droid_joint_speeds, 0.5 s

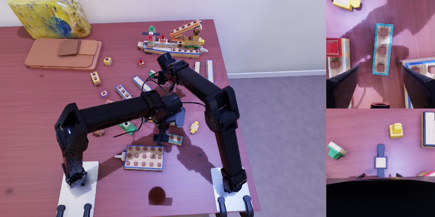R joints 32 127 105 -43 15 31, 468 -65 58, 48 -1 -88, -4 -100 0, 61. L joints -58 111 86 -57 9 39, 191 -39 78, -4 -19 -98, -99 12 2, 62. Camera -110 -43 851, 47 2 -88, 4 -100 0

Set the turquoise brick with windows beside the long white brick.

[0.00, 0.00, -0.01, 0.00, 0.00, -0.01, 0.30, -0.01, 0.02, -0.09, 0.15, 0.02, 0.12, 0.30]
